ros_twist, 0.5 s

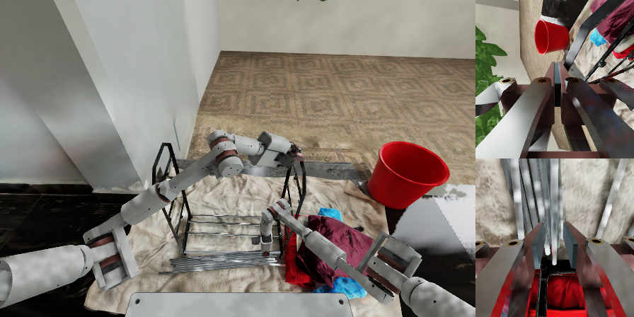R 534 -113 49, 6 -5 -100, 100 3 6, 22. L 603 -189 560, 39 -74 -55, -26 48 -84, 0. Base. Camera 113 1 1045, 71 0 -71, 0 -100 0

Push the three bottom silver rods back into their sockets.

right_twist: {linear: {x: 0.003, y: 0.001, z: -0.015}, angular: {x: 0.00, y: 0.00, z: -0.01}}
right_gripper: {position: 0.022}
left_twist: {linear: {x: 0.000, y: -0.001, z: 0.000}, angular: {x: 0.00, y: 0.00, z: 0.00}}
left_gripper: {position: 0.000}
cmd_vel: {linear: {x: 0.000, y: 0.000}, angular: {z: 0.000}}
